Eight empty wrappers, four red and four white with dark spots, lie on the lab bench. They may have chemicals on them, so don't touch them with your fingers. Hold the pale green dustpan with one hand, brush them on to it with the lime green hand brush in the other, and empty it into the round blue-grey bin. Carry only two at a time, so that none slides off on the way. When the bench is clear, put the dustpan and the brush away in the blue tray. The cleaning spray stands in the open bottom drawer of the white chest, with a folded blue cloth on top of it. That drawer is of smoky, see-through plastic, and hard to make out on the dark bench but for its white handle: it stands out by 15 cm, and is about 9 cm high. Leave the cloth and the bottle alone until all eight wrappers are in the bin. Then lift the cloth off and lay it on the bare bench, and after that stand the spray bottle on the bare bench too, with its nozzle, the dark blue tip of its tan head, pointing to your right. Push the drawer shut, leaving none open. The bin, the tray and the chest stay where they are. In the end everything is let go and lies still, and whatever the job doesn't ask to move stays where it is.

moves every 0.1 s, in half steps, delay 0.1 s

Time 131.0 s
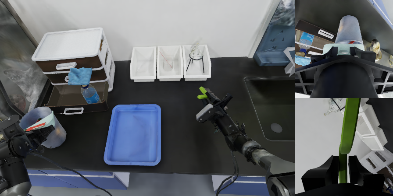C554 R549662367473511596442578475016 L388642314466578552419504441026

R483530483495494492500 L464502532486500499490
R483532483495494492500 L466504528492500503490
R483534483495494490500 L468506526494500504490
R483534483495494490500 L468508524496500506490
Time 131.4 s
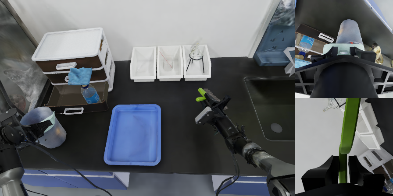C554 R547662364471511595447581474016 L387641316470583547419504441026

R483532483495494492500 L469508522496500506490
R483532483495494492500 L469508520496500504490
R483534483495494492500 L473506518
R483534485495494492500 L483496513505500508490
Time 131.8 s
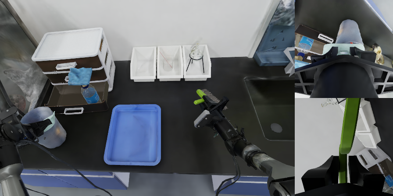C554 R544662362468510594453584474016 L385643317471584545419503442026

R483534485495494492500 L492486507509502509490
R483534483495494492500 L508474501517508513490
R483534483495494492500 L522466497523512517490
R483536479497492488500 L544466503529520518490
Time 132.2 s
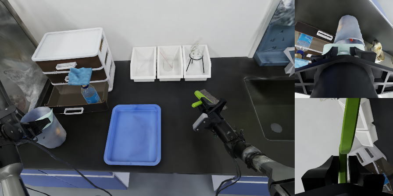C554 R542662359465510593458587475016 L385640318467579551417502444026

R480536477497492486500 L561470512535526516490
R478538475497490484500 L576490525535532512490
R476538474499490484500 L584504533532534506490
R480538477497492486500 L572508533526528504490
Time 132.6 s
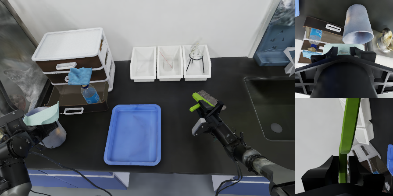C554 R539663356460510591467591476016 L395639320471568568409504458026

R480538477497492486500 L568516536524526500490
R480538475497490484500 L569522538524528500490
R480540473499490484500 L571526537524528500490
R478540471499488482500 L571532537522526499490
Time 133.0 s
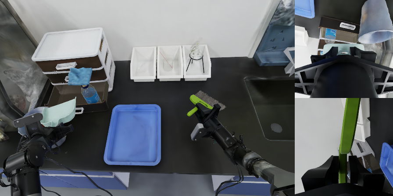C554 R536664352456510589476595478016 L406644325483561577404506473026

R478540471499488482500 L569536538522524499490
R478540471499488482500 L567540538522524497490
R483540479495492486500 L548524529520516499490
R483542479497492486500 L546524527518516499490
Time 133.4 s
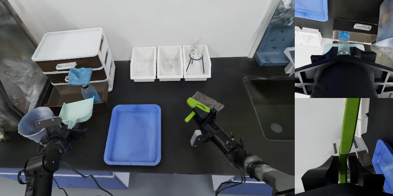C554 R533664348451510587487597481016 L417653330494556583401508487026

R482542475497492484500 L550530531518516497490
R480544471499490480500 L558540534518518497490
R484542477495492484500 L544532527514512497490
R484544475497492484500 L544532527514510499490
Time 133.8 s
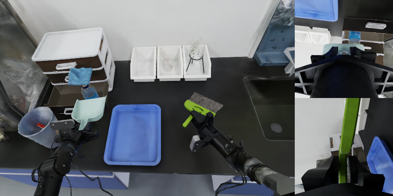C554 R530665344447511584497599486016 L425659333503549587400509498026

R482546473497490482500 L550540529512510499490
R480548469499488478500 L558546530514510499490
R484544475497492482500 L544532523512506497490
R484544473497490482500 L543530521512504499490
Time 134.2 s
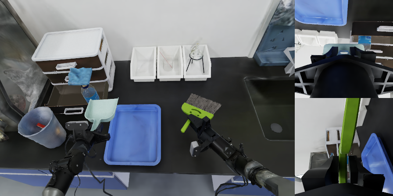C554 R528666340443512582506599490016 L433667336509548588400508506026

R482546471497490480500 L549536521512504499490
R478550465498488476500 L556544522510506503490
R484550475495492480500 L537530516510502503490
R486552475495490478500 L537530514510500503490
